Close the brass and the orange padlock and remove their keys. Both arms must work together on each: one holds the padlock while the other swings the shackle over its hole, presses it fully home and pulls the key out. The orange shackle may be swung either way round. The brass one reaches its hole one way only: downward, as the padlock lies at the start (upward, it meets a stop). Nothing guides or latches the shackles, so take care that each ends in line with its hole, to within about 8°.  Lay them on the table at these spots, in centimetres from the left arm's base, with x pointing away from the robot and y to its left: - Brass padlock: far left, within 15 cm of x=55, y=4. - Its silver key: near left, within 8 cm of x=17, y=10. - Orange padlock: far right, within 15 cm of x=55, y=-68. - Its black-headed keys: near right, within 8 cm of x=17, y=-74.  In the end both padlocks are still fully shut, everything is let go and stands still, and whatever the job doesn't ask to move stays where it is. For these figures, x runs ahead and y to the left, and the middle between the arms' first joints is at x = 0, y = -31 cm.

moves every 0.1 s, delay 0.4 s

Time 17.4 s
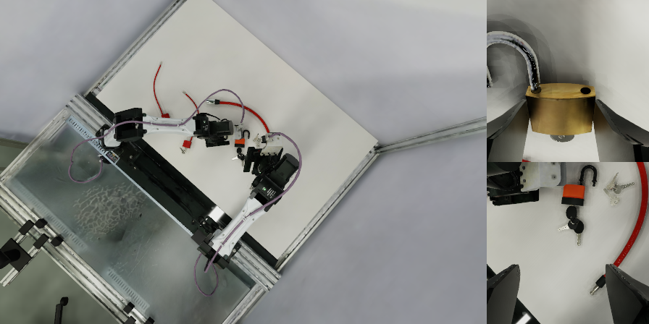C586 R513754277478569569597525506067 L472820301526597500505499400048

R499500501 L520435503504511482490
R499499503 L535412504506516469490
R493499509500502500460 L537398505510522454490
R488499515500503500460 L534397505513527445490
R475499526500502500460 L525409504518529442490
R465499533500501500471 L526418505521529441490
R460501537501502499476 L529422507524527439490
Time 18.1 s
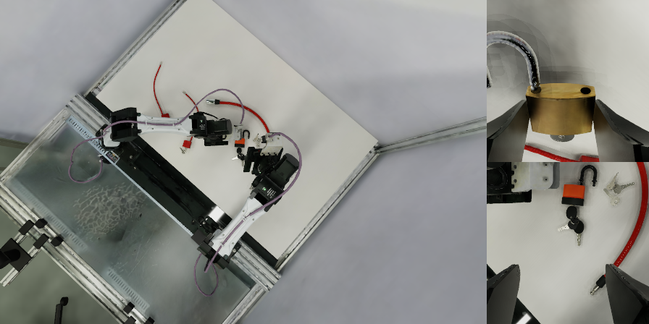C586 R513754277478569569597525506061 L473812302533594501496502400048

R460503538501502499491 L531418508527525438490
R467509535501503499500 L531415507527522438490
R473512533501504499500 L529411505527520439490
R481520527500504500500 L526418504524516446490
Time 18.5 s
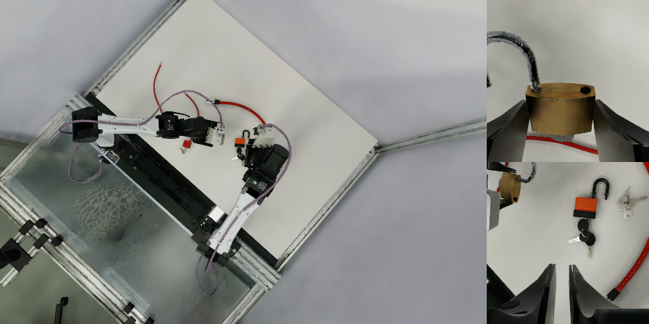C586 R505753285477569569596525507005 L470797302567574499476520405048

R485526523499504500500 L522424503520512453490
R490525517498503500500 L521428502515509461490
R494522513498503500500 L521432502511507467490
R498514510 L519438502508505473490
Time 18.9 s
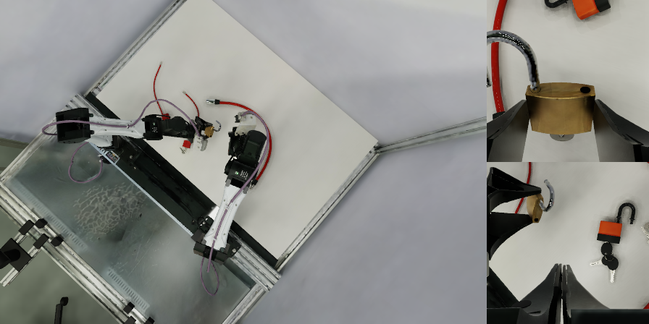C586 R492754294476567570597524509000 L469796304588547494469547417048

R500511507 L517446502506503478490
R500509505 L514453501504503481490
R499509504 L513457501504503483490
R499510503 L512458501503502483490
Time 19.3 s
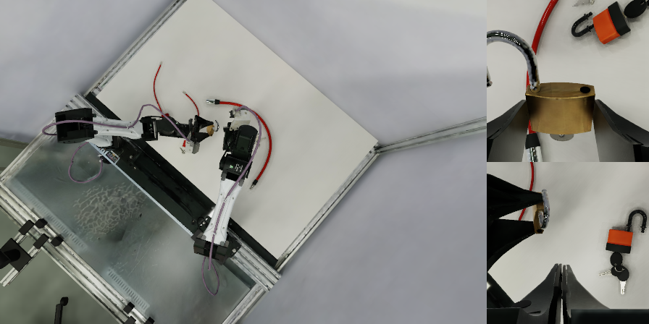C586 R489759298477568569597525507000 L471790305595529492474562426048

R499510503 L512460501503502484490
R499509502 L510463501502501486490
R499506501 L509469500502501488490
R500502500 L507474501501501491490
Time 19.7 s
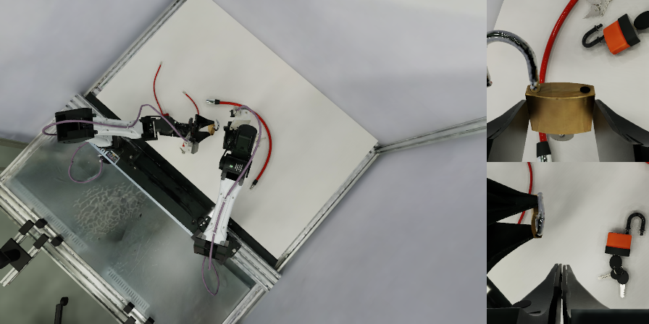C586 R489759299478568570597525506000 L472787305596525491476564427048

L506479500501500493490
L504484501501500495490
L502489500500500497490
L501494500
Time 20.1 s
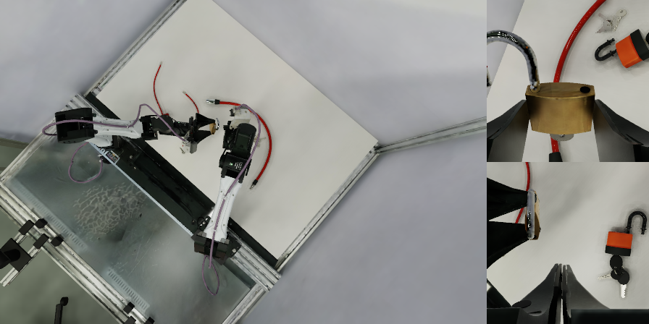C586 R489761300478569569597525506000 L473783305598518490480567428048

L500498500
hold
L499502500
L499503500
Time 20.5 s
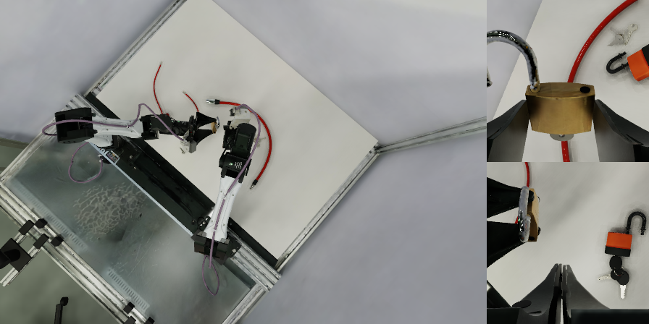C586 R489761300478569569597525505000 L475778305599513489484568429048

L499503500
L499503500
L499504500
L499504500
L499504500
L499504500
L499504500
L499503500
L499503500
L499502500
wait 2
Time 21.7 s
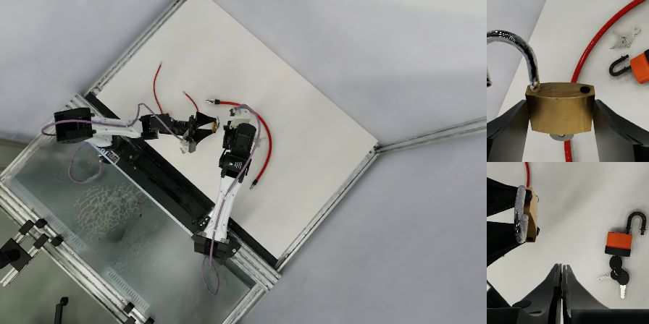C586 R489761300478569569597525505000 L475777305599512489484569429048

hold
hold
R494497501500499501500
R488493503500498503500
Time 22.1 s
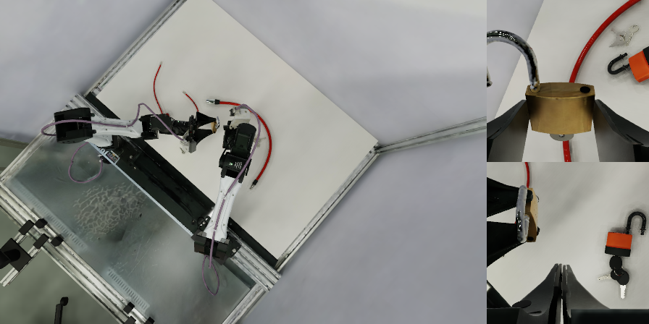C586 R489761300478569569597525505000 L475778305599512489484569429048

R475486507501497506500
R463478510502496509500
R461477513502496509500
R465482515502497509500
R476498517500498507500
R484511521498500505500
R490518526499500503500
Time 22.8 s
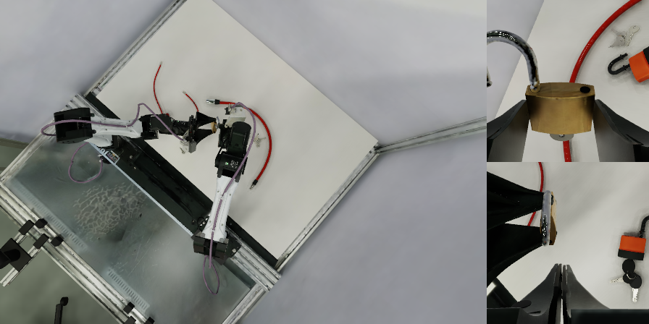C586 R482758301474567570596528508000 L475778305599512489484568429048

R492519530
R500515526
R507512522503502499500
R516510516502503497500
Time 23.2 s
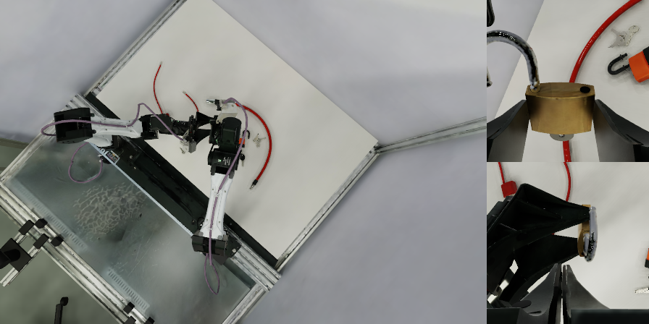C586 R475758304469566568594534510000 L475778305599512489484568429048

R522511512501505495500
R525516507500505495500
R528520504499504496500
R526524498499502497500
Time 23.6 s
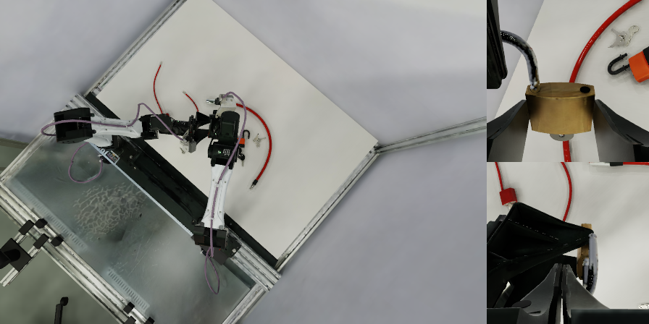C586 R474762310468566568593535510000 L475778305599512489484568429048

R523524495500501497500
R514523491
R506518488502499498500
R497508487504498498500
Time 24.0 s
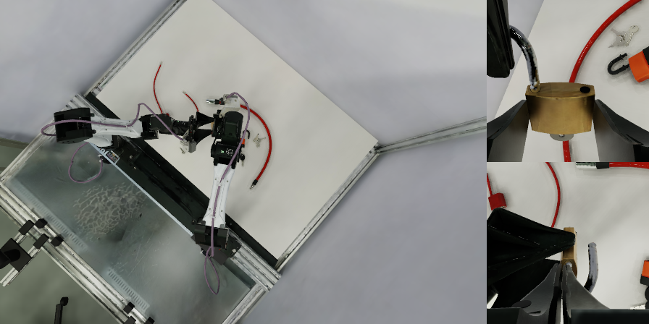C586 R478765310472566569594533507000 L475778305599512489484568429048

R493498488507498497500
R491492492508498497500
R490491494507499497500
R494486493506499498500
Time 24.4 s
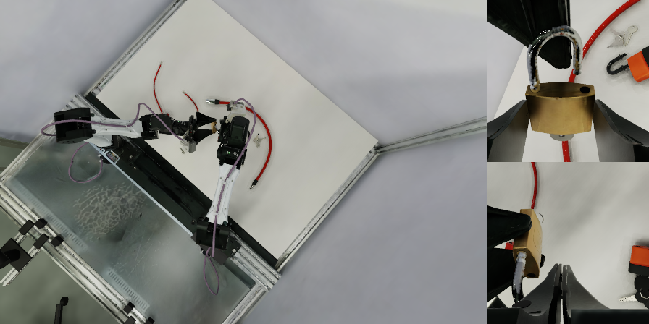C586 R482776305473571565594533503000 L475778305599513489483568429048

R498482489505500498500
R505474484504500499500
R507469480503501499500
R503472485
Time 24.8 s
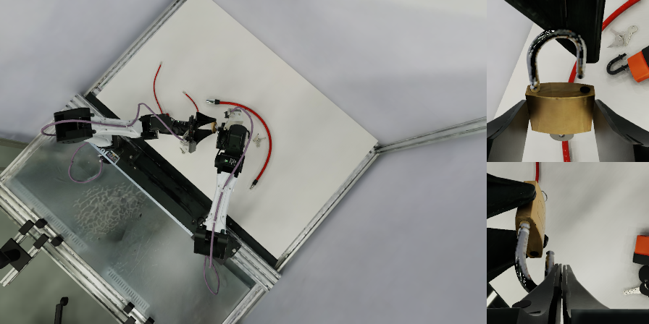C586 R480777301473569567595532505000 L475778305599513489483568429048

R499475492
R494478501
R492480505
R493489508500499499540
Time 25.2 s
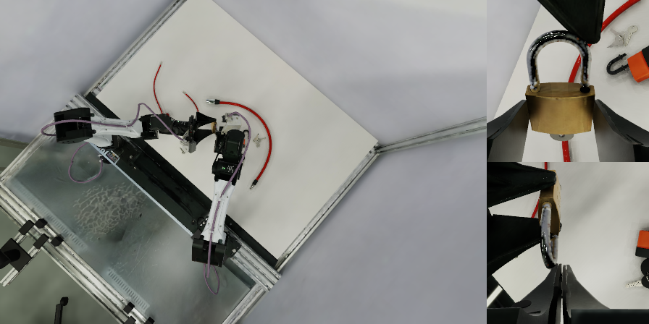C586 R479771297474567570595531505000 L475778305599513489483568429048

R493497510499499499540
R495508515498500500540
R496516520498501500513
R497516521499501500508
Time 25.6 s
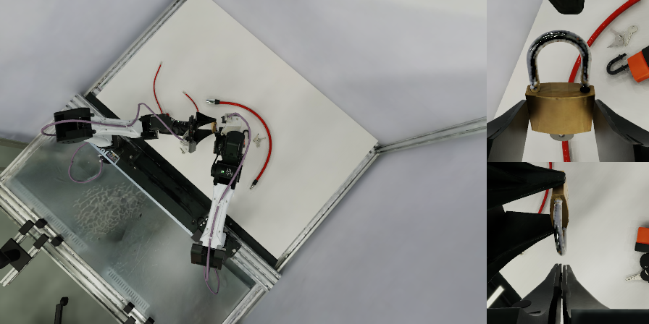C586 R479765296474566571595531506003 L475778305599513489483568429048

R498511521
R500504517
R501501513502501498500
R501501510
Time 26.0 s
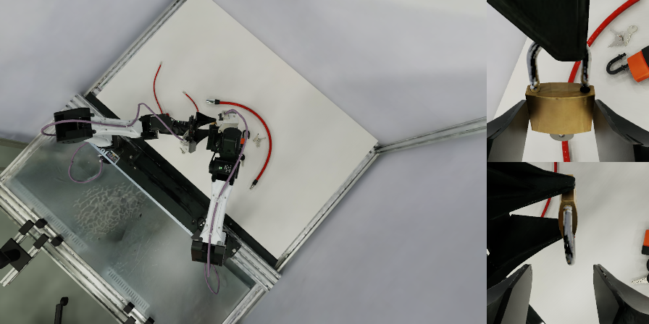C586 R476768298473568569595532506048 L475778305599513489483568429048

R501501509
R501501509
R501501509
R501500508
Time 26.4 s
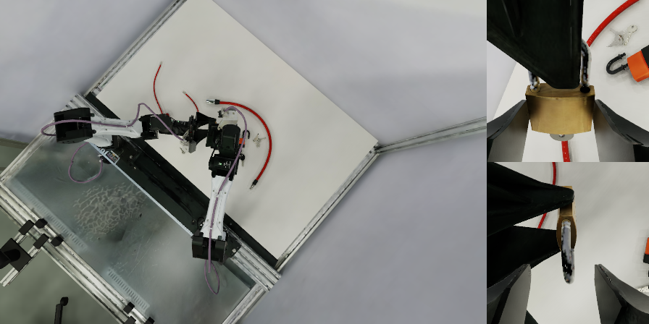C586 R476769301473567569595531506049 L475778305599513489483568429048

R501497506
R501494505
R501494503
R500497501
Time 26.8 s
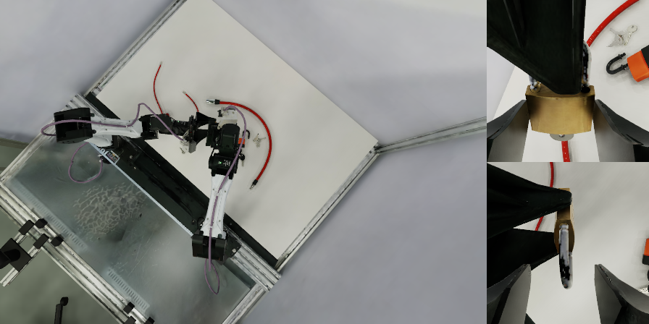C586 R476771302474568568595531506049 L475778305599513489483568429048

hold
hold
hold
hold
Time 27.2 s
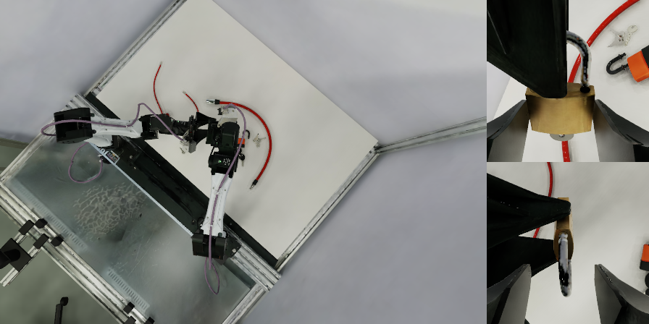C586 R476770303475567570595530506049 L475778305599513489483568429048

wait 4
R500501499500500501480
R500502499500500502480
R500502499500500502460
R500502499500500502469
R500502499500500502479
R500502499500500502494
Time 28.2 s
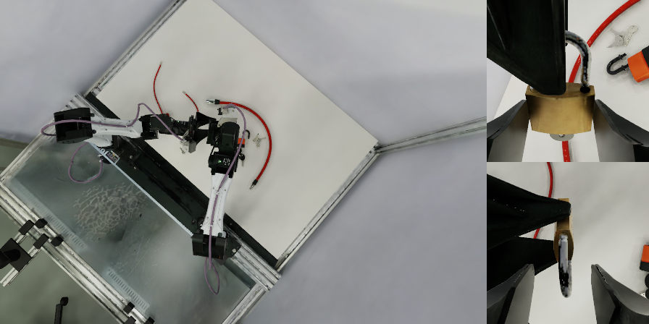C586 R476769303475567570595530506037 L475778305599513489483568429048

R500502498500499501494
R499501498500499501494
R497503502
R496506505 L501498500
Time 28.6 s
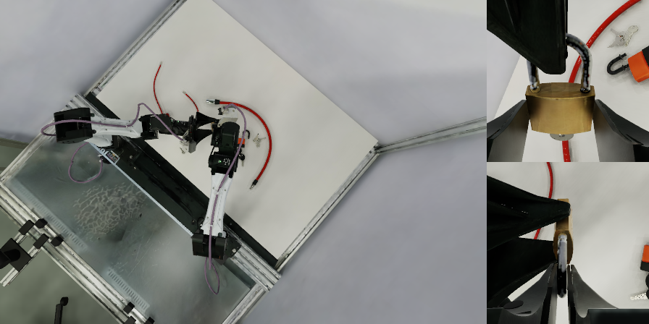C586 R476770304475567570595530505007 L475778305599513489483568429048

R494510509 L501498500
R495514513 L501498500
R495515513 L501499499
R495514512 L502498498
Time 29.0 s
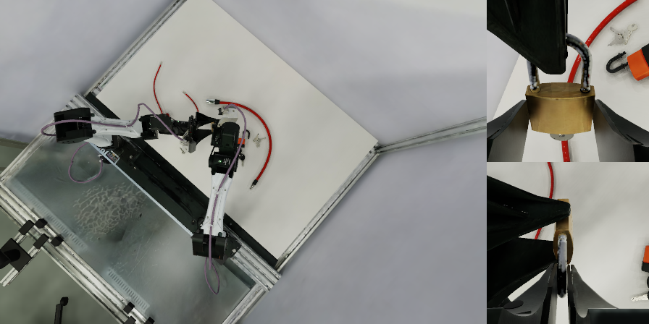C586 R476770304474566570595531506007 L475778305599513489483568429048

R496511509 L502497497
R497509507 L502497497
R497508506 L502496497
R497508505 L502496497
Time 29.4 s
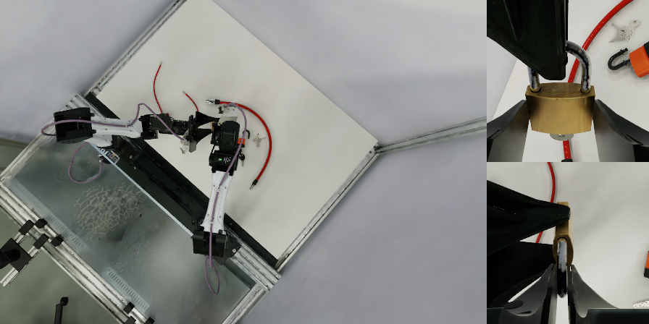C586 R476771306473566570595532506007 L474779306599514490484569429048

R498508505 L502497497
R497508505 L502497497
R498507505 L502497497
R498507504 L502496498
R498505502 L502495496
R499504501 L503494496501501497490
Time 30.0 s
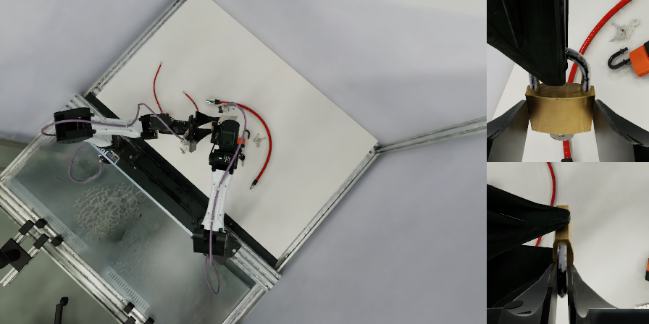C586 R475772306473566571594532506007 L474779306599514491484568429048

R499504501 L503494496501501497490
R498504501499500499526 L503494496501501497490
R498504501499500499526 L503494496501501497490
R499504501499500499523 L502494497
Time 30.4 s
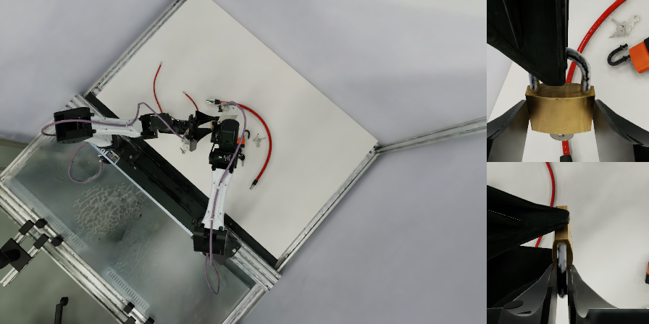C586 R475773307473565571594532506007 L474780307598515491483568428048

R503501498 L500503503
R507497498 L498510508500497504490
R507496498 L498512508500497505490
R505496498 L498512507500497505490
R505492494 L498512506500498505490
